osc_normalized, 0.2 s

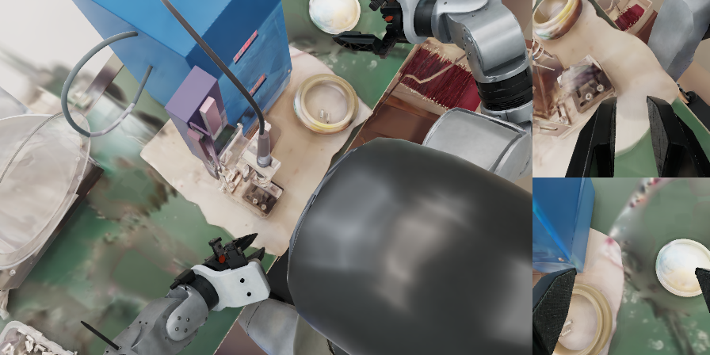R 184 -325 137, 79 4 -61, -2 -100 -8, 82. L 131 21 59, -20 -80 -57, -78 48 -40, 20. Camera 98 51 718, 11 -18 -98, -85 -53 0

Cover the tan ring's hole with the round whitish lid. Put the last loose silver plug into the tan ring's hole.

[0.063, -0.133, -0.236, 0.006, 0.082, -0.389, -1.00, 0.065, 0.109, -0.028, 0.302, -0.025, -0.248, 0.49]
